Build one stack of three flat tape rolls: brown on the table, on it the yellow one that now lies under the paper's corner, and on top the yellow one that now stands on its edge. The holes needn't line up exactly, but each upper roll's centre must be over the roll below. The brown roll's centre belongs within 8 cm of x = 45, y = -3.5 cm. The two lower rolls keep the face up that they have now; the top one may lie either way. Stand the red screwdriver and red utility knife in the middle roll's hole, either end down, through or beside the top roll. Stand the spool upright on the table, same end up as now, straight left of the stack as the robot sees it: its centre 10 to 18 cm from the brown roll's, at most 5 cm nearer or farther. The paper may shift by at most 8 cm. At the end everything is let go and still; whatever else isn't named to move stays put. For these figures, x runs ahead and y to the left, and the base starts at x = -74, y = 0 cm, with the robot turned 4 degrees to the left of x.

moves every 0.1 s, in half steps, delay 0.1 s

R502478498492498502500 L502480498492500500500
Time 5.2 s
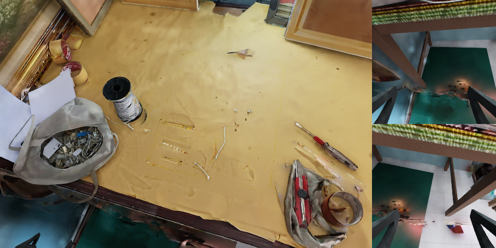C562 R513707232527554580596485478099e495683116 L380704264509551586597515481099e351683149

R499460494485498505500 L501462494484498499500
R504406499485496505500 L508406500482498500500
R505372503479492507500 L513372505477498499500
R514346509482494504500 L514350509481498498500
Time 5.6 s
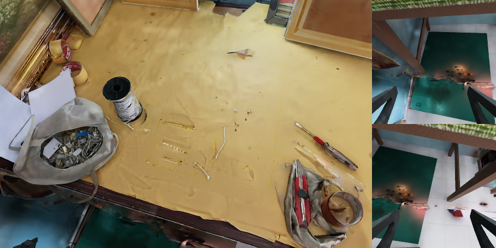C562 R511703227521571567598487483099e498682118 L381699260506568573597513479099e352682154

R518348508484496501500 L509356506479498498500
R511360502480494504500 L507366503477498499500
R510366500479494507500 L505370505478498501500
R515364501480496504500 L507372505477498499500
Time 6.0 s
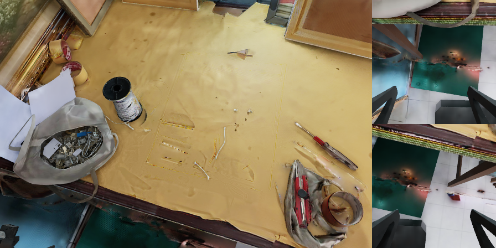C562 R511678226510585552599496488099e511671131 L387674259510582556598503478099e351673172

R537374480466486483500e764170569 L458386486463500528500e252098718
R520376477462488494500e662186570 L453390473448494525500e353102666
R511374477460490496500e586220559 L456386466444490524500e432134613
R523370481466492495500e540254536 L444374475448486523500e473176563
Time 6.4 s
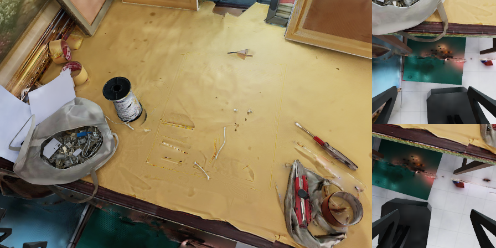C562 R512655224502595532600499495099e549624143 L393653259514591538596498472099e324627203

R524374489471494498500 L443358494459484521500e496224521
R522406495477498499500 L464382512476486513500e514310499
R525426503481502498500 L483420516485490507500
R519462502489504498500e488426502 L495480505487496505500
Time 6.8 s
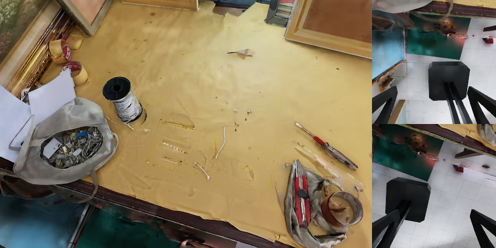C562 R512633219498599511600501501099e553586148 L387628255504599513597499478099e322580210

R519480512501504496500 L502496508e513480503
R503500505 L503500505
R503502505 L503498503
R503502505 L503498503
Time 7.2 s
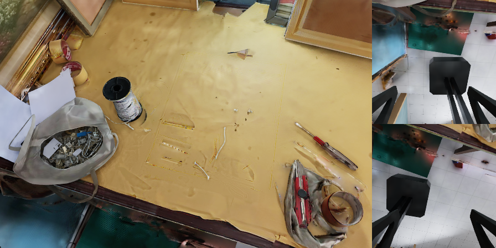C562 R515629220500600509600500500099e552578147 L387627255501600508598501478099e324575209

R503502503 L503498503
L503500503
hold
hold
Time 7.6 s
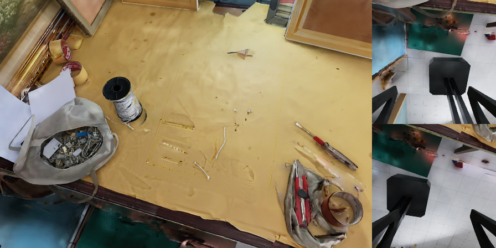C562 R515629220500600509600500500099e552578147 L387627255501600509598500479099e324574210

hold
B505501499
B510501497
B515502496
B519503496
B520503495
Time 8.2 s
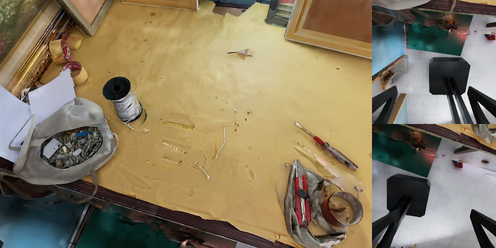C562 R516629221500600509600500499099e552578149 L388627257501600508598500478099e325574212

B520504495
B520504495
B520504496
B520504495
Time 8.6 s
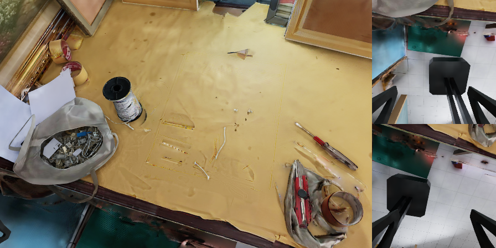C562 R517629225500600509600500498099e554578152 L390627263502600508597500477099e327574217

B520504495
B520504495
B520504495
B520503495
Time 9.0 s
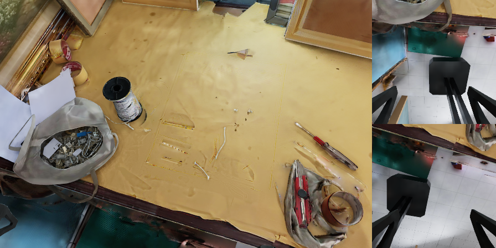C562 R519629229500600509600500498099e554578156 L392627268502600508597500476099e328574223

B520503495
B520503495
B520504495
B520504496
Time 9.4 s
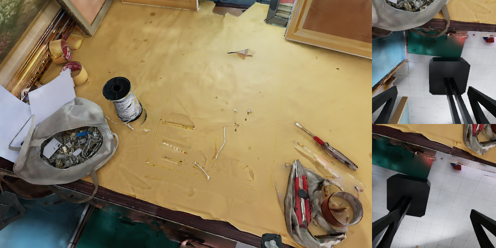C562 R521629233500600509600500497099e556578160 L394627273502600508597500475099e330574229

B520504496
B520504495
B520504495
B520504495
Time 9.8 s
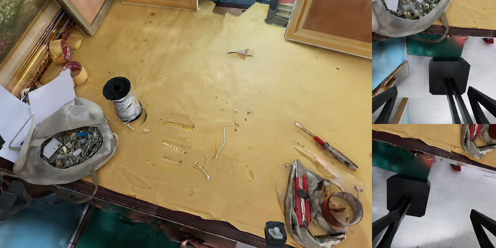C562 R523629237500600509600500496099e557578163 L396627278502600508597500475099e332574235

B520504495
B520504495
B520504495
B520504495
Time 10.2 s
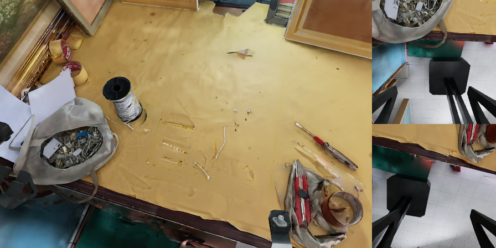C562 R524629241500600509600500495099e558578167 L398627283502600508596500474099e334574240

B520504495
B520504495
B520504495
B520504496
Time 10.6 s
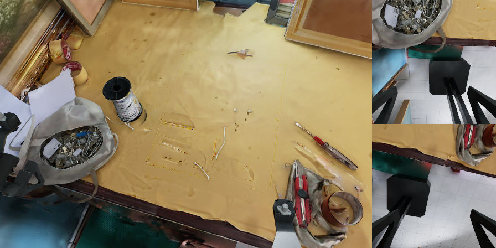C562 R526629245500600509600500494099e559578170 L401627288502600508596500473099e335574246

B520504496
B520504495
B520504495
B520504495
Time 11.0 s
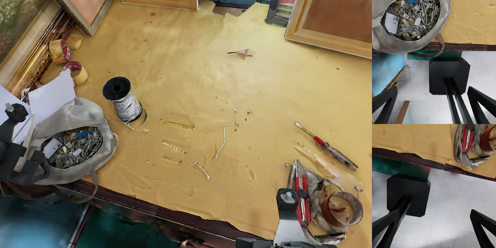C562 R528629249500600509600500493099e560578174 L403627293502600508596500472099e337574252

B520503495
B520503495
B520503495
B520504495
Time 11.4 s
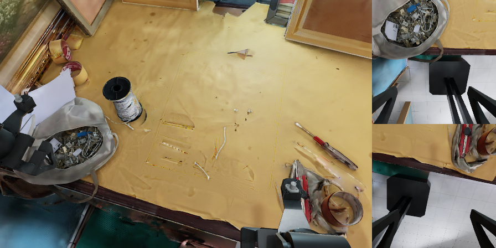C562 R530629252500600509600500492099e561578177 L405627298502600508596500471099e339574258

B520504495
B520504495
B519504495
B519504496
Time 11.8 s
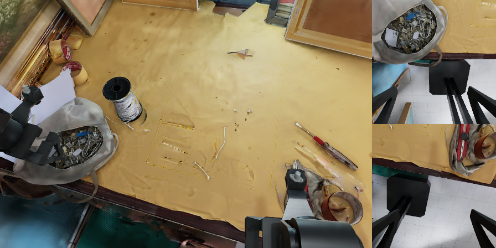C562 R532629256500600509600500491099e562578181 L408627303502600508595500470099e341574263

B519504496
B520504495
B520504495
B520504495
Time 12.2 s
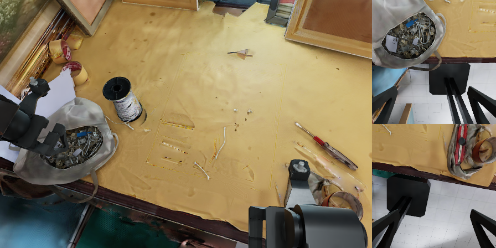C562 R534629260501600509599500490099e563578184 L410627308502600508595500469099e343574269

B520504495
B520504495
B520504495
B520504495
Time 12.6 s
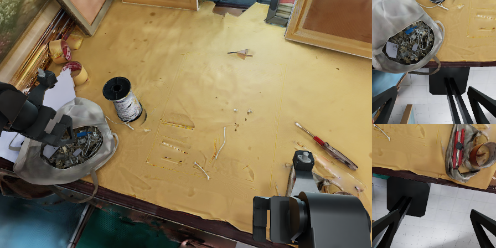C562 R536629264501600509599500489099e565578188 L413627313502600508595500468099e345574274

B520504495
B520504495
B520504495
B520504495
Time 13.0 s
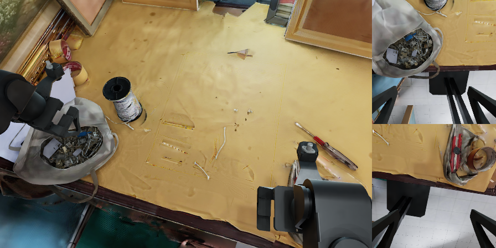C562 R538629267501600509599500488099e566578191 L415627318502600508594500467099e348574280

B520504495
B520504495
B520504496
B519504496
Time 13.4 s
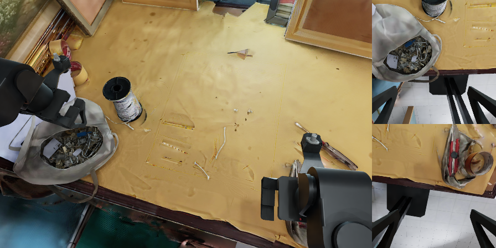C562 R540629271501600509599500487099e567578195 L418627323503600508594500466099e350574286

B519503495
B519503495
B520503495
B520503495
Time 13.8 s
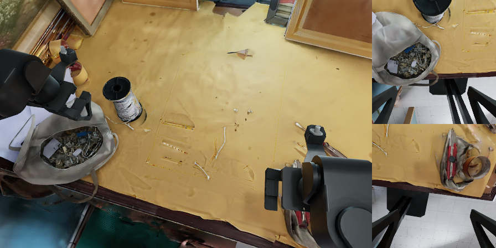C562 R542629275501600509599500486099e569578198 L420627328503600508594500465099e352574291

B520503495
B520503495
B520503495
B520503495
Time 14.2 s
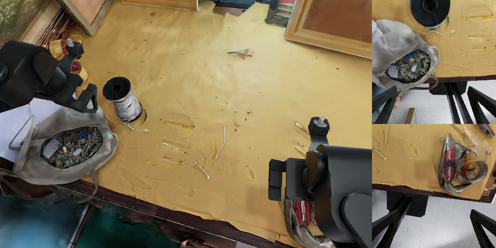C562 R544629278501600509599500485099e570578201 L423627333503600508593500464099e354574297

B520503495
B520503495
B520503495
B520503496
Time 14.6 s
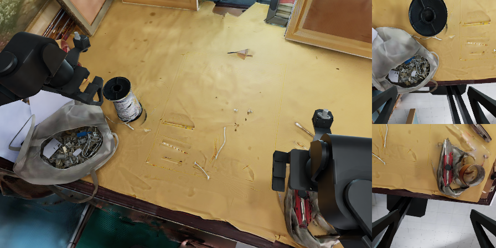C562 R546629282501600509599500484099e571578205 L426627338503600508593500463099e356574302

B520502496
B520502495
B520502495
B520502495
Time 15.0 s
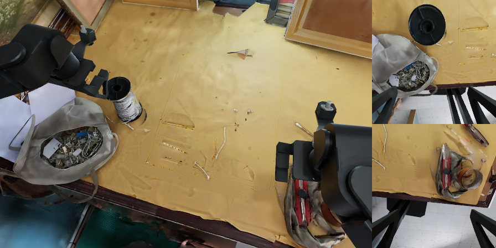C562 R548629285501600509599500483099e572578208 L428627342503600508593500463099e358574307

B520502495
B520502495
B520501495
B520501495
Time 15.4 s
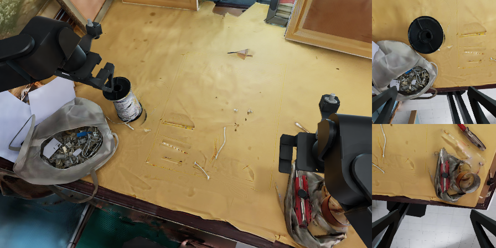C562 R550629289501600509598500482099e574578212 L431627347503600508592500462099e361574313

B520501495
B520501495
B520501495
B521501495
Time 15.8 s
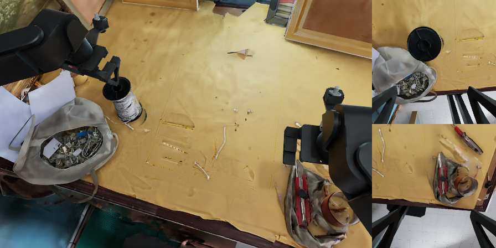C562 R553629293501600509598500481099e575578215 L434627352503600508592500461099e364574318

B521501496
B521501496
B520501495
B520501495
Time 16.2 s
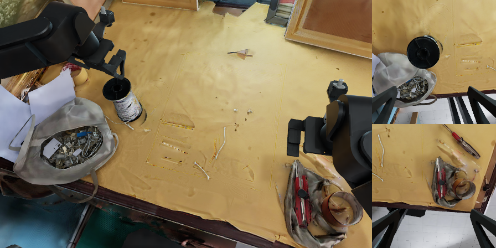C562 R555629297501600509598500480099e577578218 L437627357503600508592500460099e366574324

B520501495
B520501495
B520502495
B520502495
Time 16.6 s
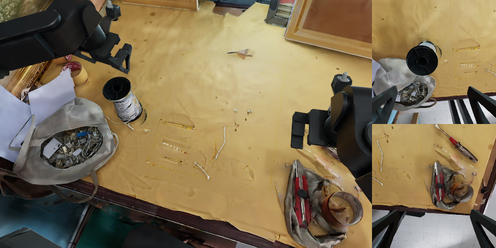C562 R558629300501600509598500479099e579578222 L440627361503600508591500459099e369574329

B520502495
B521501495
B521501495
B521501495
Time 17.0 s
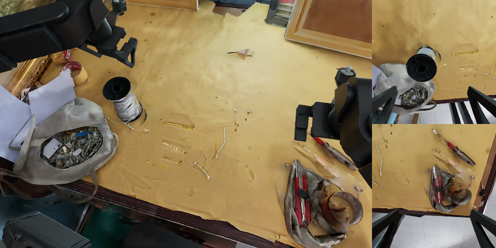C562 R560629304502600509598500478099e580578225 L443627366503600508591500458099e371574335

B520501495
B520501495
B520501495
B520501496
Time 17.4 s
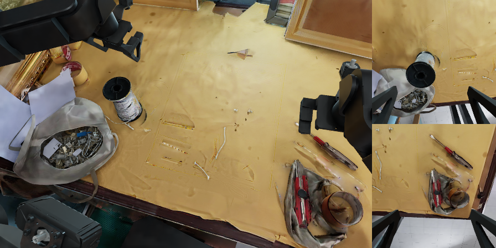C562 R562629307502600509597500477099e582578228 L446627371503600508590500457099e374574340

B520501496
B520501495
B520502495
B520502495
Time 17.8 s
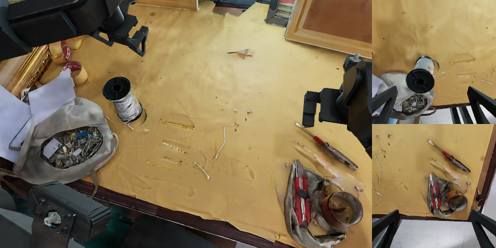C562 R565629311502600509597500476099e584578232 L449627375503600508590500456099e377574345

B521502495
B521501495
B521501495
B521501495
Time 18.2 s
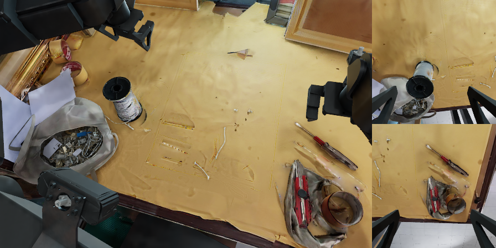C562 R567629314502600509597500475099e585578235 L452627380503600508590500455099e380574350

B520501495
B520501495
B520501496
B520501496
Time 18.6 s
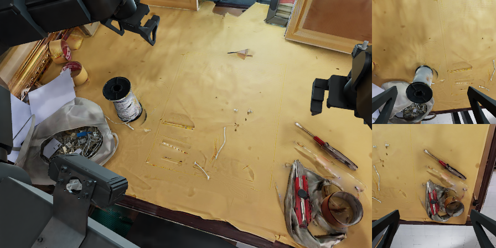C562 R570629317502600508597500474099e587578238 L455627384504600508589500455099e383574356

B520501495
B520502495
B520502495
B516501496
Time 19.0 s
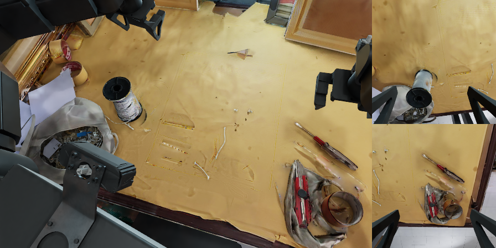C562 R572629321502600508596500474099e589578241 L458627389504600508589500454099e386574361

B511500498
B506499499
hold
hold
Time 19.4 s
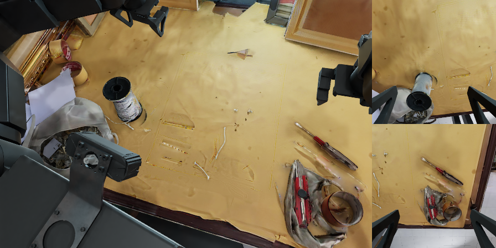C562 R574629323502600508596500473099e590578243 L460627391504600508588500453099e387574364

hold
R502510490 L477506503500496500500
R505518479 L455510505
R505530466497498499500 L430518509500492500500
R504542455e500490466 L420524510500490500500e437492474
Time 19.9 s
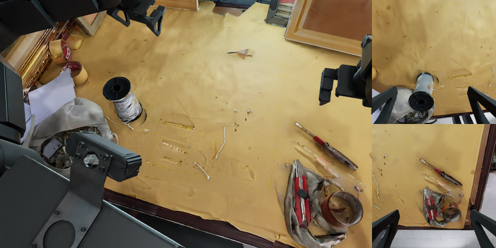C562 R576630322502599510596500472099e590578242 L456627393504600508589500455099e384575363

R497544454497494499500e499484467 L422526507498492501500e440486472
R499518467498494496500 L445510504
R499506476 L449504506503494501500
R497516472502494499500 L441512504503496501500
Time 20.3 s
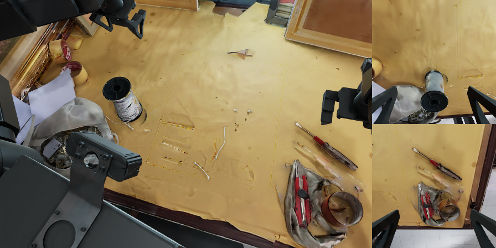C562 R577638315502600508596500473099e591577236 L443632395503600507592500461099e374574358

R499526460e498492465 L421518508502492499500e444490466
R499522467e497486477 L442514505500492500500e461482473
R497516468 L445508504501494502500
R497516472504494498500 L443512507503496501500
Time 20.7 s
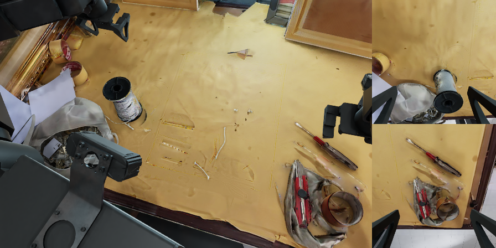C562 R578643309502600507596500474099e591577231 L431635396503600507594500465099e366573354

R498524462502494499500 L420518510500490500500
R497522468 L440514506500492500500
R493526470 L447514507502492499500e472496476
R493534465498494501500e497500477 L439518509500494500500e469496475
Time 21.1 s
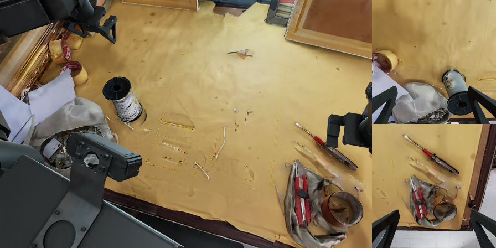C562 R580645305503599510597499475099e591578226 L421638398503600508595500468099e359575349

R496542453495494503500e498504470 L420520510498490501500
R497524463 L437516513501488502500
R497512477 L445522511500492500500
R496522471 L441530513502496499500
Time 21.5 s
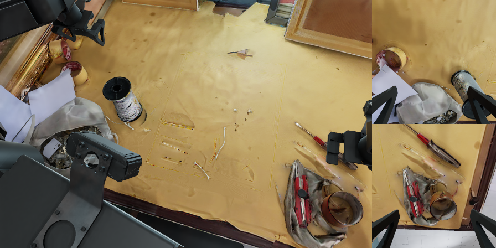C562 R581651298502600507597500477099e590579221 L411641399503600508596499471099e353575345

R497528459500496500500 L419538513500490500500
R494526467 L435534505496490502500
R490530467497496504500 L446538505497494504500
R491532466499494503500 L446544508
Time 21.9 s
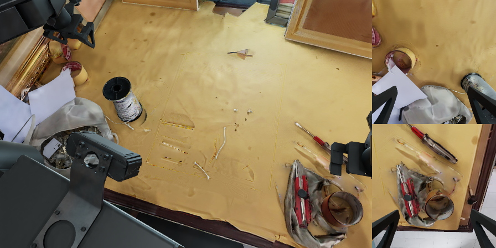C562 R582654294503599510597499478099e590580216 L401645401504599509596499473099e349578341

R497540452 L426556505496494502500
R492530463496496502500 L436544502496490502500
R490528467496496502500 L441542504499492503500
R491528469498494501500 L449542506
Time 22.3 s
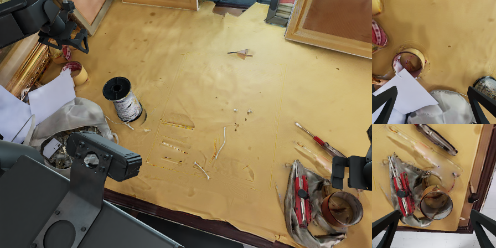C562 R583659288503599510598499479099e589582211 L392652403504599510596499473099e346580339

R493534461 L436548502497496504500
R491528466 L438542503497494504500
R490518476 L457528500497494504500
R488516481 L466524500
